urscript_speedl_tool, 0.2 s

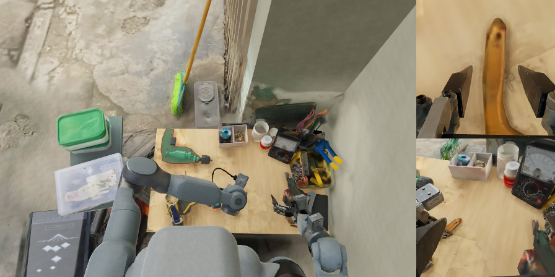R 298 1100 249, -25 57 79, 96 1 30, 101. L 139 1307 298, 14 94 31, 90 1 -44, 49. Camera 1326, 0 92 39, 100 0 0

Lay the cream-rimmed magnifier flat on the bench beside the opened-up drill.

speedl(in_tool([0.000, 0.000, 0.000, 0.00, 0.00, 0.00]), a=5) # right
rq_move(0) # right
speedl(in_tool([0.018, -0.033, -0.182, 0.00, 0.00, 0.00]), a=5) # left
rq_move(132) # left
